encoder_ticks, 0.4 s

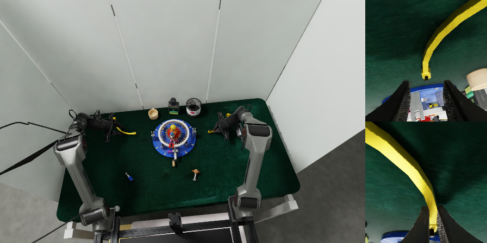R joints -9 128 -79 38 50 47, 421 -267 22, 11 47 -87, -98 -9 -17, 8. L joints 14 134 -92 -44 66 -41, 448 276 63, 8 -63 -78, 97 -12 19, 34. Camera -141 -42 1051, 53 -3 -85, -8 -100 -1
1944,3509,1145,2480,2622,2582,8,2212,3567,999,1552,2800,1584,34

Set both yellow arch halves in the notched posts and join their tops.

1944,3509,1145,2480,2622,2582,0,2202,3577,1002,1546,2788,1590,27
